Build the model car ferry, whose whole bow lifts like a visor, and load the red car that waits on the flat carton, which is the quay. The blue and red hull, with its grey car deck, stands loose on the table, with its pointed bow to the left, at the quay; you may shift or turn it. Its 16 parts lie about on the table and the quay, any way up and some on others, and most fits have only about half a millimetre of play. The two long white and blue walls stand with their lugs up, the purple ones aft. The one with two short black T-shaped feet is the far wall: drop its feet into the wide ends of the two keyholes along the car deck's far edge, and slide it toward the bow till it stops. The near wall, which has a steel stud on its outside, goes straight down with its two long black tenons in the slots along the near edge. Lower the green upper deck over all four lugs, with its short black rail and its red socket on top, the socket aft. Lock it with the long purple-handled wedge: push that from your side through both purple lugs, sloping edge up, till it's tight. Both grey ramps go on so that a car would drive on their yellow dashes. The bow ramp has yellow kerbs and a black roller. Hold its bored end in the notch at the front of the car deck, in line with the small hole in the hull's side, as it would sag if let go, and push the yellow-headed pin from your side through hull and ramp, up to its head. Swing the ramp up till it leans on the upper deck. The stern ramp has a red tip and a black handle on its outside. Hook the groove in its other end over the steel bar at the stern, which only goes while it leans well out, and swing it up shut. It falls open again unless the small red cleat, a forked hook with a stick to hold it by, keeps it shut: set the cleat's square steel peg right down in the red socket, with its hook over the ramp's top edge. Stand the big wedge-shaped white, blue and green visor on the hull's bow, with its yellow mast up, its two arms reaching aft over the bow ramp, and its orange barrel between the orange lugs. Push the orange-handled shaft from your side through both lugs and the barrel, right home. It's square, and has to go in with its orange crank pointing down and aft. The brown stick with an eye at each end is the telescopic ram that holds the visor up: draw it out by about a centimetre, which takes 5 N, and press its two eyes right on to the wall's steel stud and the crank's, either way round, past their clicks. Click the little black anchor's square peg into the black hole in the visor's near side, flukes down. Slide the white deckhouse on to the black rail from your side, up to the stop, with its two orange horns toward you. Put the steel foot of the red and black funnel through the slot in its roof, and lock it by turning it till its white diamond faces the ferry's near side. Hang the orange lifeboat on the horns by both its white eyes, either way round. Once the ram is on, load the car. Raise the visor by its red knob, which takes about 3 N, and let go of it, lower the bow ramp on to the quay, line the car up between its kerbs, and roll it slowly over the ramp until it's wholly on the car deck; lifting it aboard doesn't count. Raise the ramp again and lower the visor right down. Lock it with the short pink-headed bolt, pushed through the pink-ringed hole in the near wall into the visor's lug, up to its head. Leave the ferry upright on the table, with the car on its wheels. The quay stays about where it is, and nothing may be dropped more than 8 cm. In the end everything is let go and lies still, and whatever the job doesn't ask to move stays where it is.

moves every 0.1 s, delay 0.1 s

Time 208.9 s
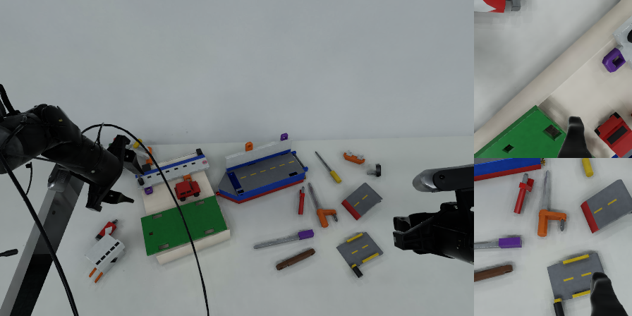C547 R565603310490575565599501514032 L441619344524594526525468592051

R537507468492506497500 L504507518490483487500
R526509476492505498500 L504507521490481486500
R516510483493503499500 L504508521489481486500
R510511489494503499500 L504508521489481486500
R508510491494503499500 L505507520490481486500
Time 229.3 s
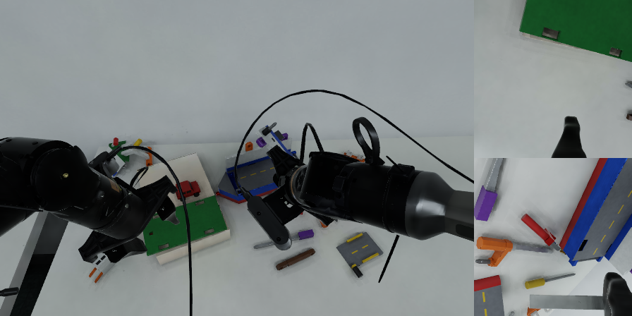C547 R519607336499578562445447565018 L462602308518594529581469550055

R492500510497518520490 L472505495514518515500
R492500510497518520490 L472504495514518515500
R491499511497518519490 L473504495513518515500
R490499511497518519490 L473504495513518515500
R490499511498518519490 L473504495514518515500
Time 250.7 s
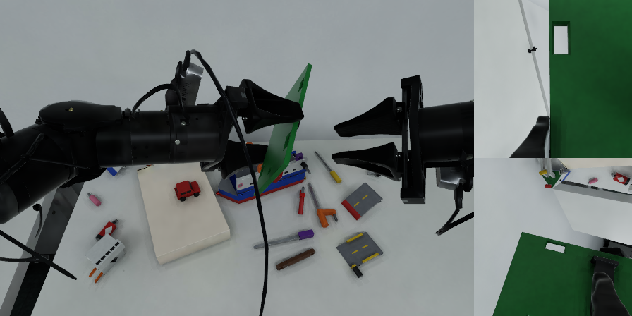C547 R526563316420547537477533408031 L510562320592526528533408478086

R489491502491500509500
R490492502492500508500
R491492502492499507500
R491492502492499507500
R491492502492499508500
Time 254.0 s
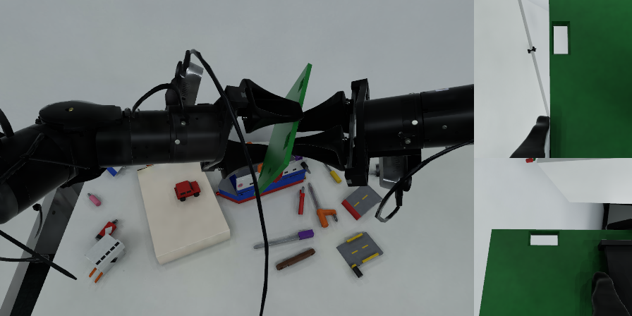C547 R512562318413539530473512405031 L510561320592526528533408478086

R500500502
hold
hold
hold
hold
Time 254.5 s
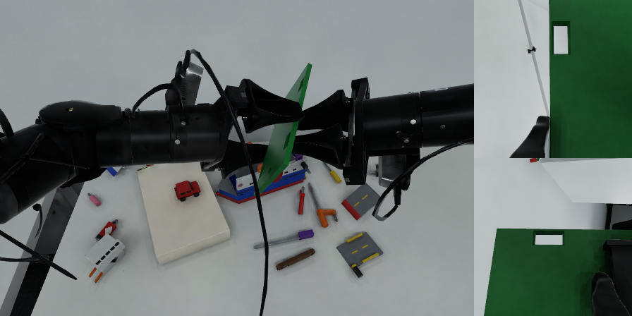C547 R512562319413539531472513405031 L510561320592526528533408478086

R500500500500500500469
R501500500500500500469
R500500499500500500483
R500500499500500500484
R500500499500500500484
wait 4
L500500500500500500514
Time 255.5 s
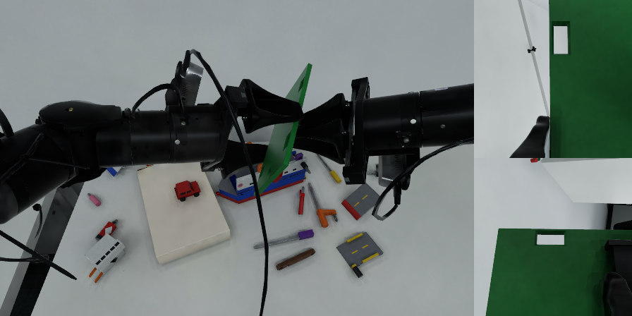C547 R512562319413539532471513405017 L510561319592526528533408478086

L500500500500500500510
L500500500500500500508
hold
R501498501
R501498500
R501498500
hold
L489499497
L477497495500499501500
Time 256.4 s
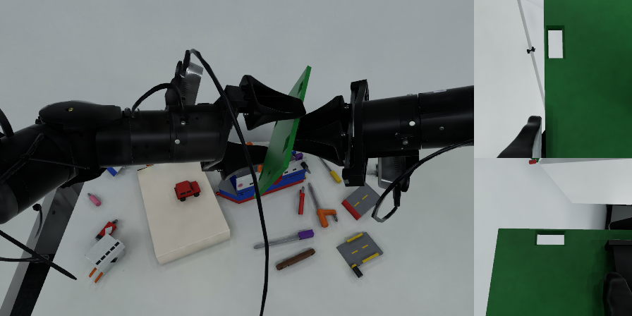C547 R512563319413539531472513405017 L510561320592526529532408478095

R501504506505497496490 L467502491501499505500
R502509512510493491490 L463511487500499509500
R501513516514490487490 L463522485500498514500
R502518517514489484490 L463529485501497518500
R501516512511490487490 L473526489500498515500
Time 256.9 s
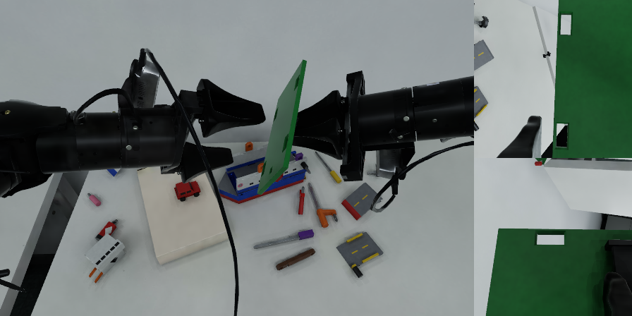C547 R512565323415544530480526406017 L495562316587535534544414475095

R501516510510490488490 L473528489500497516500
R500516511511489487490 L470530489500496517500
R500514509510490489490 L474526490500497514500
R500515511511490488490 L472527492501496515500
R500516512512489487490 L469529491501495517500
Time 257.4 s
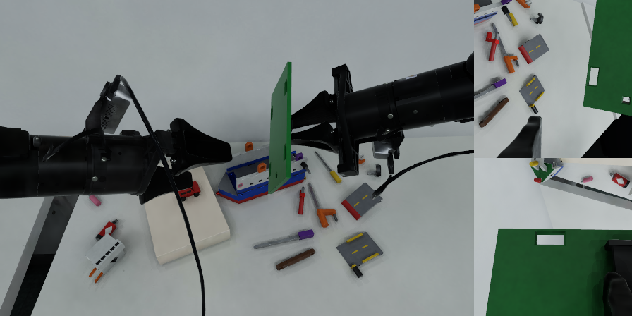C547 R513569327419552528495541409017 L485570313577550539561425474095

R500514510510490489490 L474526492501496515500
R500515510510490488490 L471527493501495516500
R499516510511489486490 L467529493501494517500
R499514509510490488490 L472525494501495514500
R499516510511489487490 L470526494501495515500
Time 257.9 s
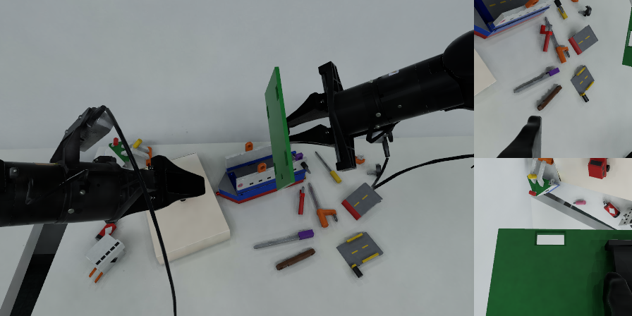C547 R513574331424559526511552415017 L475578309565562544576440474095

R500517511512489487490 L467528493502494517500
R500514509510490489490 L471524494501494514500
R500515511510490488490 L469526494502494516500
R500515513512489486490 L466527493502494517500
R500513510510490488490 L471524494501495514500
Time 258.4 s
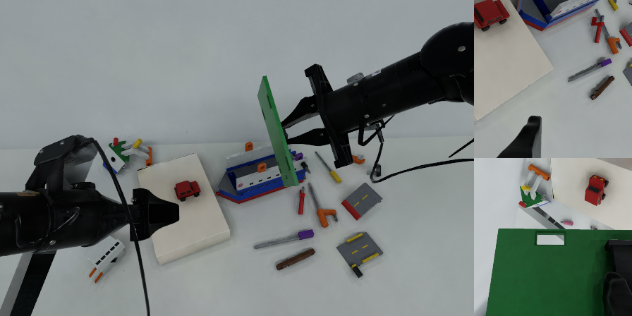C547 R513578336429566526528560425017 L464586306548572550587458476095

R500515511511490487490 L469525493502494515500
R501516513512489486490 L467527492503494517500
R500514511510491488490 L472523494502495514500
R501514513512490488490 L470523494502495515500
R501514516513490487490 L467525493503494517500
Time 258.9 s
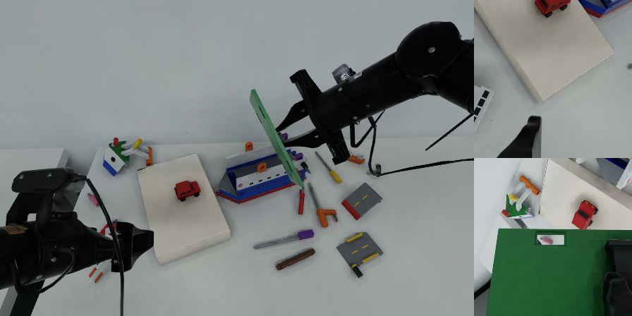C547 R513584340437573526547563438017 L452595303529578556596479480095

R501512514512491489490 L471522494502494514500
R501513516513491487490 L472521494502495514500
R501514518515489486490 L473520494503495513500
R500516521517487484490 L480515496502496510500
R501517522518487483490 L488509498501497506500
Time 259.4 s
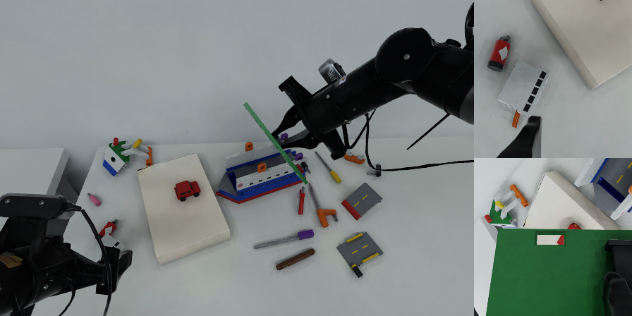C547 R514589345446578531565562456017 L441603300510579560599499485095

R501517522518487483490 L495504500
R501517522518487482490 L498504500
R501516522518487482490 L499504500
R501515522518486482490 L499504499
R501515523518486482490 L499503499
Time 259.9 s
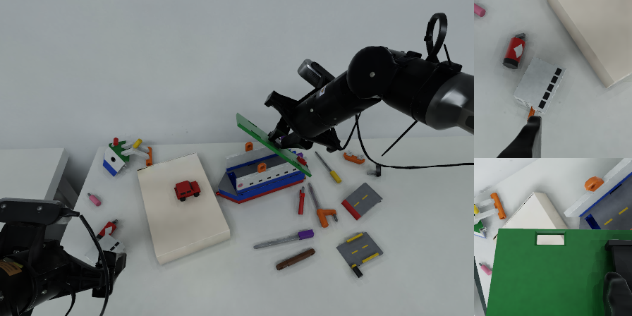C547 R514596351456581538581554478017 L440603300508579561599500487095

R501515523518486483490 L499502499
R501515523519486483490
R501515523519486483490
R501516522518486482490
R500518521518486482490
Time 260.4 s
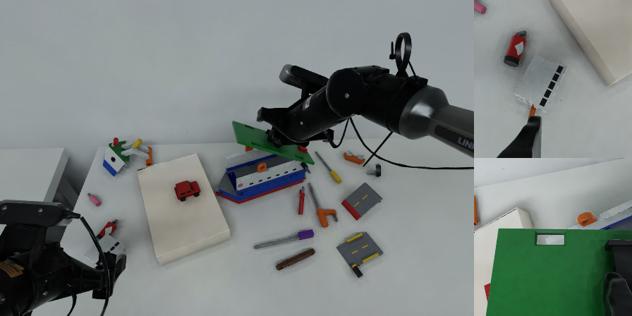C547 R515601359465580549592538504017 L440603300507579561599500487095

R500518521518486482490
R500517521518486482490
R500515520517486482490
R499513518516487484490
R499511514513489487490
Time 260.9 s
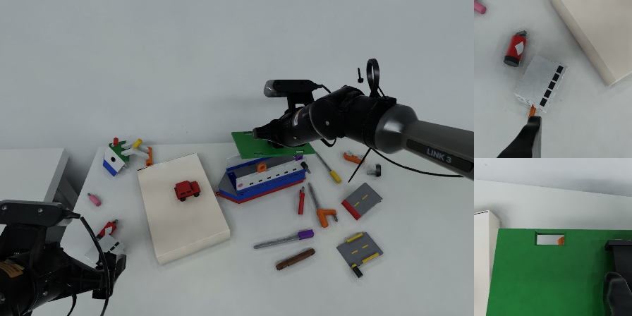C547 R516609367473575560596512527017 L440603300507579561599500487095

R499510511510492491490
R500509508507494493490
R500509506505496495490
R501509505504497496490
R501509506503497497490
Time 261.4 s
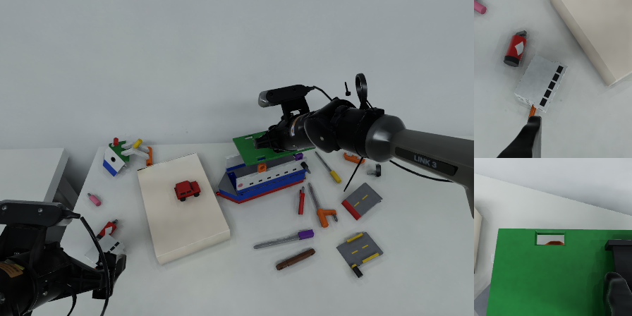C547 R517612369475572564594502533017 L440603300507579561599500487095

R501508505503497497490
R501505505503498498490
R501503504502498498490
R500502503502498498490
R501502503502498498490
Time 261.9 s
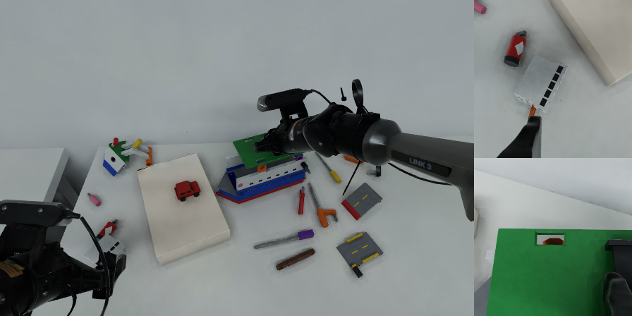C547 R516614370475572565594501535017 L440603300507579561599500487095

R501502503
R500501503
R501501503
R501501502
hold
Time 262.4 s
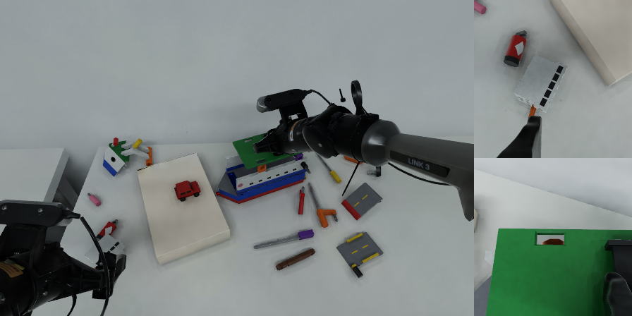C547 R516614370475572565593500536017 L440603300507579561599500487095

hold
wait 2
R501501500
R501502500
R501503500
R501503500
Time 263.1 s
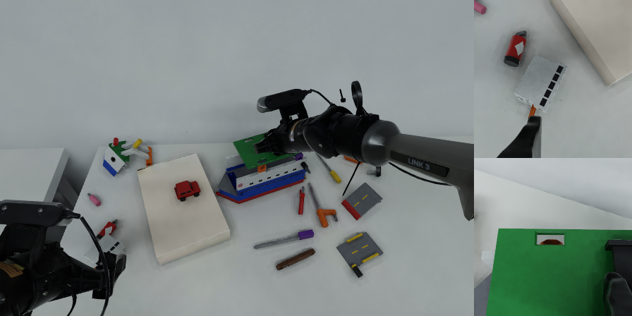C547 R517614371475571566593499536017 L440603300507579561599500487095

R501502500
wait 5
R498500500
R497499500
R498502500
R499504500
R499503500
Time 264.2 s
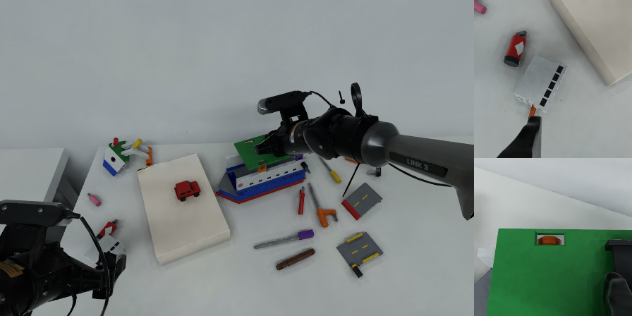C547 R517615371475572565593499536017 L440603300507579561599500487095

R498503499
R499504499
R499504500
R499504500
R499505500
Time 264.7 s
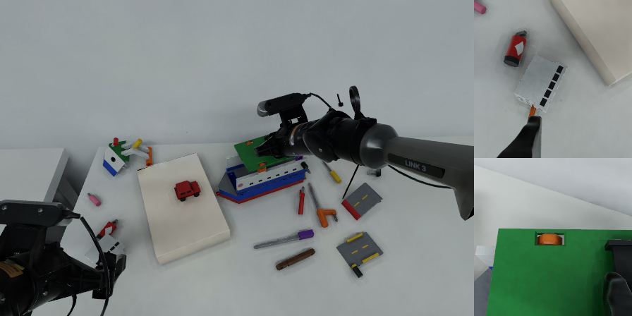C547 R517616371475571566593499537017 L440603300507579561599500487095

R500505499
R500505499
R500505499
R500504499
R500503499
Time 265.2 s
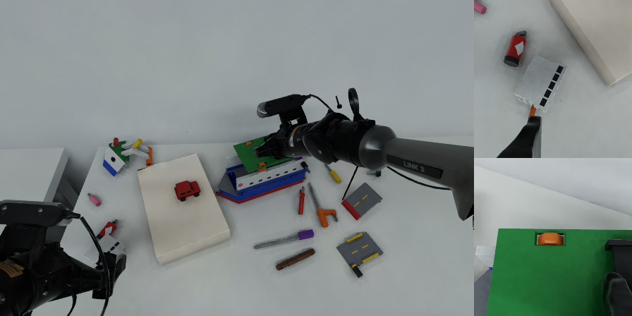C547 R517617371475571566593499537017 L440603300507579561599500487095

R500503499
R500503499
R500503499
R500502499
R500502499
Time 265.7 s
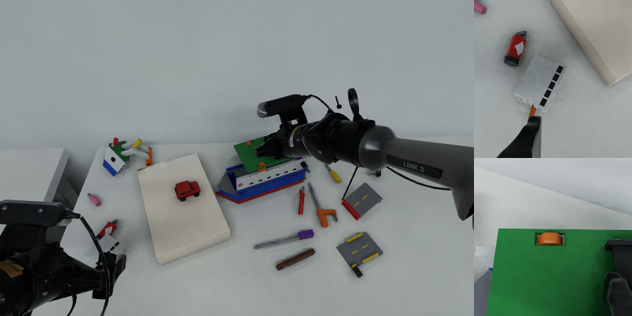C547 R517617371475571566593499536017 L440603300507579561599500487095

R500502499
R500502499
R501502499
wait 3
R500503500
R500504500
R500505500
R500506500
R500508500
R500509500
R500509500
R500508500
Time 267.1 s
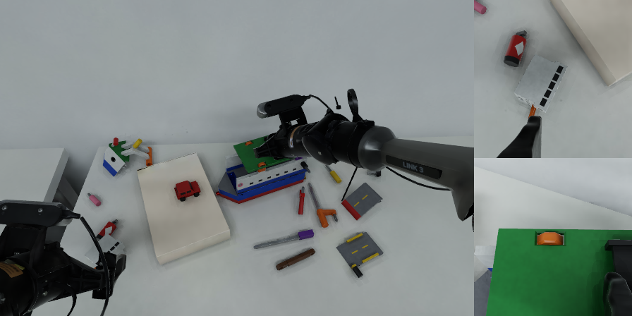C547 R517617371475571566593499536017 L440603300507579561599500487095

R500508500
R500508500
R500508500
R500508500
R500508500
R500508500
R500508500
R500508500
R500505500
R501502500
R501501500
R501499500
R501503500
R501506500
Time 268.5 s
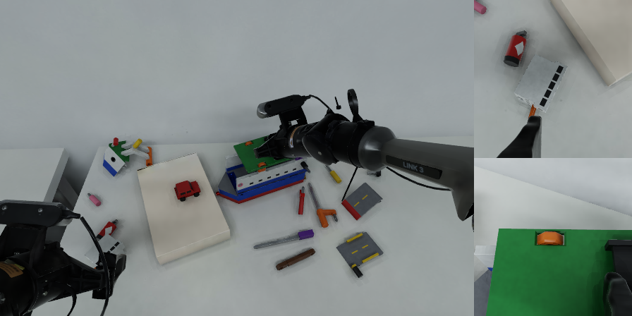C547 R517617371475571566593499536017 L440603300507579561599500487095

R501507500
R501509500
R501512500
R501512500
R501514500
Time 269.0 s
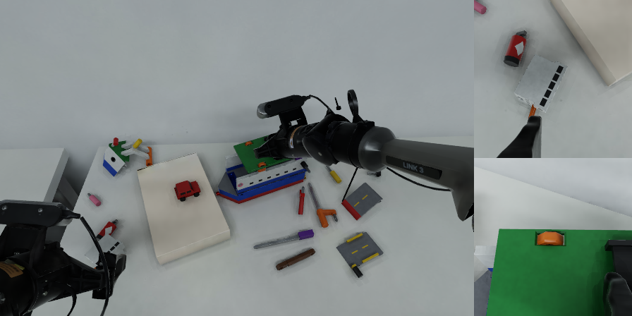C547 R517620370475571565593499537017 L440603300507579561599500487095

R500509501
hold
hold
hold
hold
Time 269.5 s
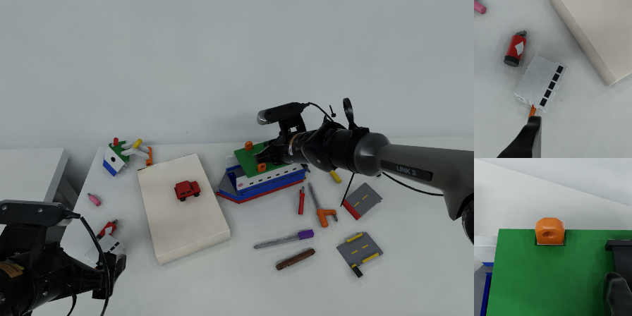C547 R517622371475571566593500536018 L440603300507579561599500487095

hold
R501501499500500500515 L514505505499506501460
R501501499499500500515 L527511510497513502460
R501501499499500500513 L524509509498511502460
L527510512498512502460
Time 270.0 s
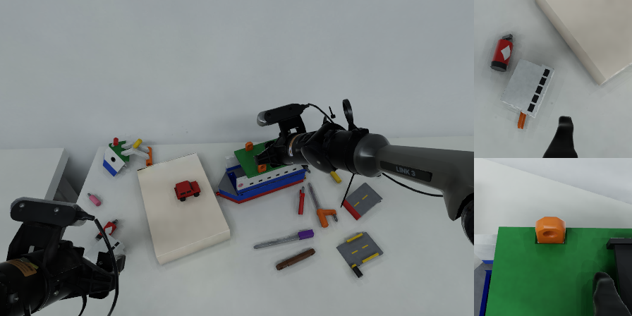C547 R517622371475571566593499537031 L445606301512581558597502477049

L532510514498513503472
L531509514498513503488
R503492494 L533510515498514503500
R505485487 L536512516497515503500
R505483485 L533510514498514502500
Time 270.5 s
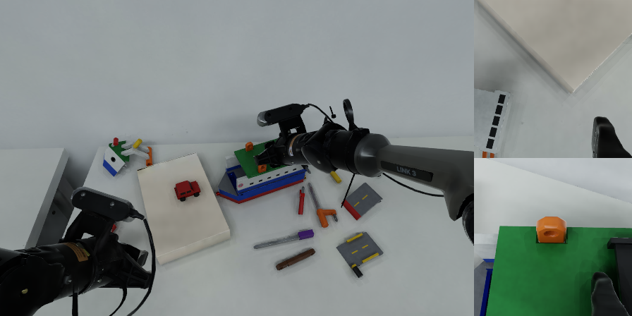C547 R518622369475572565593499537032 L457611305518584551591505459022

R508478483 L535510514498515502500
R512473481 L539512514497516502500
R511474483503501501500 L535510513497514502500
R515474480 L534511512497514502500
R520475477502502501500 L534511512497514502500
